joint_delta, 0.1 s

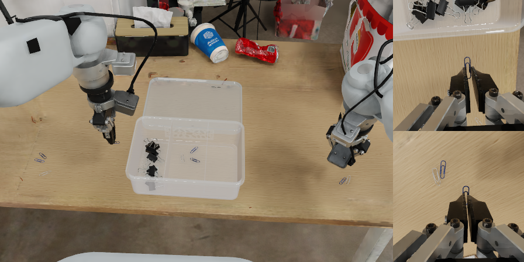R joints 39 47 -84 67 -10 30 -67, 636 -353 60, 21 -12 -97, 54 84 1, 6. L joints -55 -72 114 -57 -56 15 71, 623 194 119, 0 -3 -100, -100 3 0, 6. Camera 8 -15 865, 66 1 -75, 4 -100 1

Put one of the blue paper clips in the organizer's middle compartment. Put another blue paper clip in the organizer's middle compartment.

R511509487510510486497494 L501470481500488528498494
